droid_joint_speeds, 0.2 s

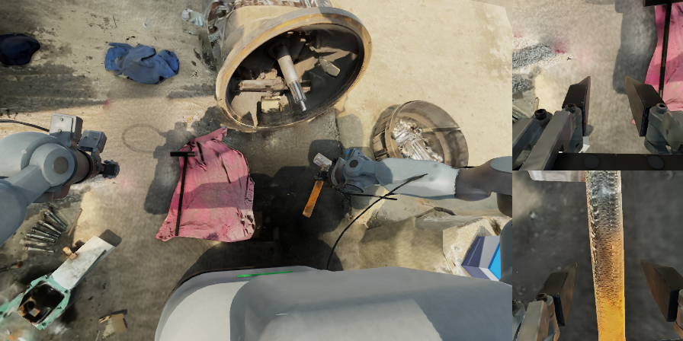R joints -8 45 -90 79 146 1 33, 334 -307 18, 7 -4 -100, -48 -88 0, 57. L joints -10 1 77 -112 -101 43 -17, 332 399 275, 20 -10 -97, -13 -99 8, 30. Camera 150 196 1028, 22 -23 -95, -6 -97 22

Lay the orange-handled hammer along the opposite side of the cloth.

[-0.05, 0.05, 0.00, -0.09, 0.00, 0.00, -0.04, 0.44, 0.00, 0.00, 0.00, 0.00, 0.00, 0.00, 0.00, 0.70]
